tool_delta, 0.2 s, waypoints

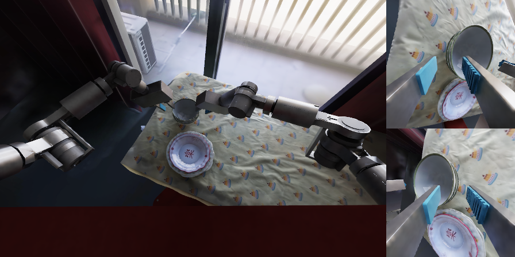R 47 638 431, -40 86 33, 91 42 -1, 40. L -111 639 448, 40 90 17, 91 -41 1, 39. Base. Head 0 62. Camera 767, 1 89 47, 100 -1 0

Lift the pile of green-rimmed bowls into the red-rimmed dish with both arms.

R508503505499501498501 L500500500500500500501 B500500500 E500499
